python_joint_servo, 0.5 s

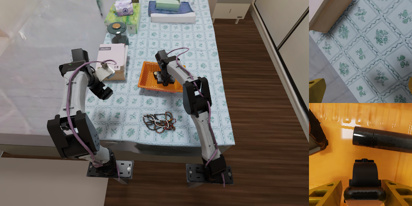R joints 25 144 125 -55 7 21, 508 -15 35, 31 2 -95, 5 -100 0, 43. L joints 16 85 78 -59 10 55, 335 297 198, 42 -6 -90, -61 -76 -24, 94. Camera -138 14 843, 52 3 -85, 5 -100 0
right.servo_j([0.434, 2.506, 2.189, -0.965, 0.119, 0.365])
right.gripper.move(0.043)
left.servo_j([0.278, 1.487, 1.358, -1.036, 0.176, 0.967])
left.gripper.move(0.094)

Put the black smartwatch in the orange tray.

right.servo_j([0.474, 2.428, 2.362, -1.187, 0.146, 0.427])
right.gripper.move(0.066)
